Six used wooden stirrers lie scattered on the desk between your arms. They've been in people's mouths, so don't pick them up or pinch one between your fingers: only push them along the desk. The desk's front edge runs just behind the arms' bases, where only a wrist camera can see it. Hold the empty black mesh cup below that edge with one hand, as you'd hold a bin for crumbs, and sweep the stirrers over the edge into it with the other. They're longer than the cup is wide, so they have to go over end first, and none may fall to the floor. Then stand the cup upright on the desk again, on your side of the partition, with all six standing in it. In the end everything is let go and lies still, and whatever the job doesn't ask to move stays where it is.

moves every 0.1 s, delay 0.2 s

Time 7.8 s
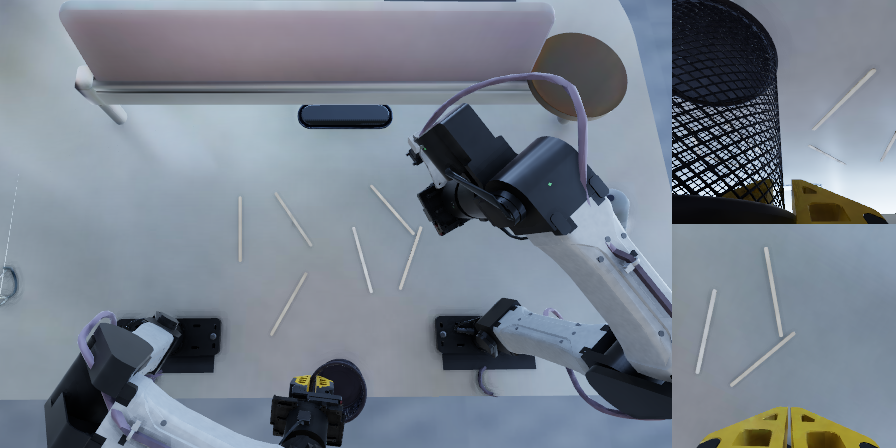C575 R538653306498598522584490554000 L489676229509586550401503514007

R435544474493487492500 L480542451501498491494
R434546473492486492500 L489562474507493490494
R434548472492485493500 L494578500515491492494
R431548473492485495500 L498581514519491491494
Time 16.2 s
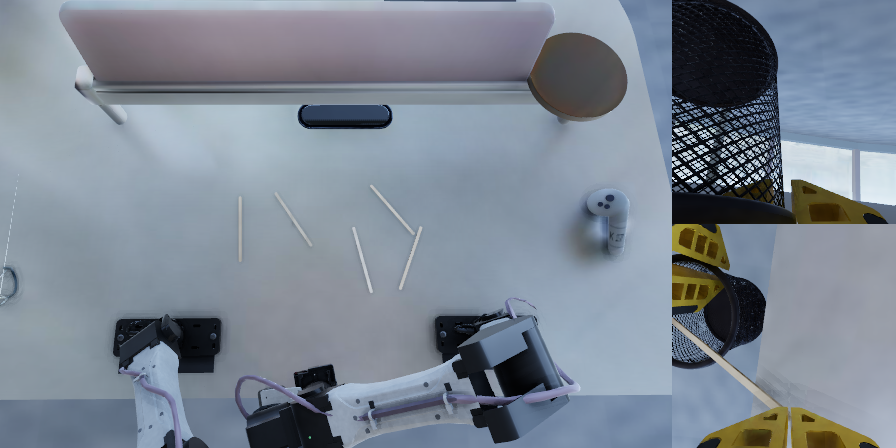C575 R494701238498600504483496598000 L481732216522569569402513518007

R524488568500493501500
R526490573502493501500
R525491574502492502500
R526495573502490502500
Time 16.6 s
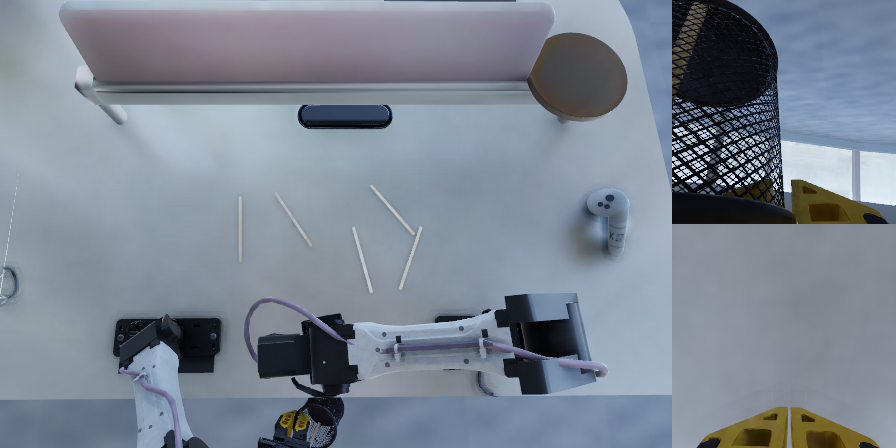C575 R499697261497600503485497599000 L481732216522569569402513518007

R526499573503489501500
R525505570503489501500
R522509568503488502500
R519513557502489501500
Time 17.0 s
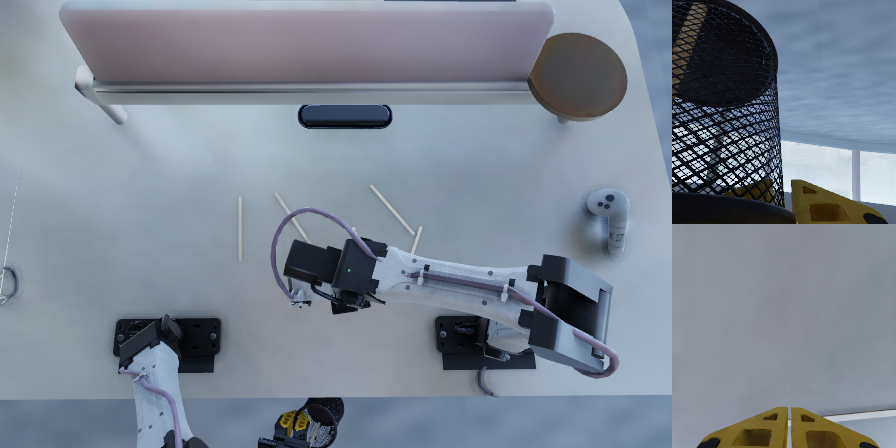C575 R508698288497600505485495599000 L481732216522569569402513518007

R517518546501489499500
R512517529499490498500
R507513518499491499500
R502517509499493500500
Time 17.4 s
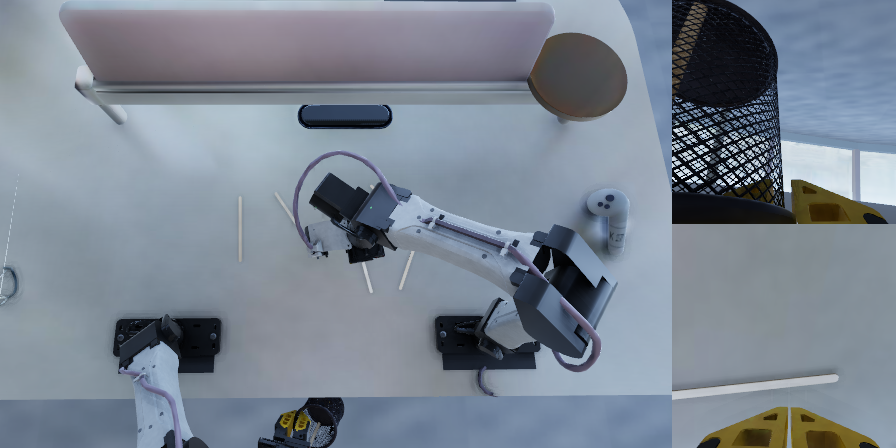C575 R513701305496600508482492598000 L481732216522569569402513518007

R499523504500495501500
R501527498498497500500
R503526495497498499500
R502518496
